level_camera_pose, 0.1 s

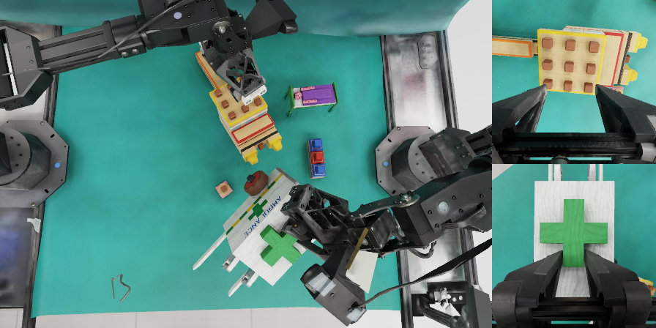R 104 542 -12, -49 87 -9, -73 -35 59, 22. L 10 619 276, 14 99 -4, 56 -12 -82, 54. Camera 826, 5 98 18, 100 -5 0
R526635247451587491427465559022 L503655319514599496556488418054

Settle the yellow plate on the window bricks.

R526635247451587491427465559000 L504655319511599489553485416053
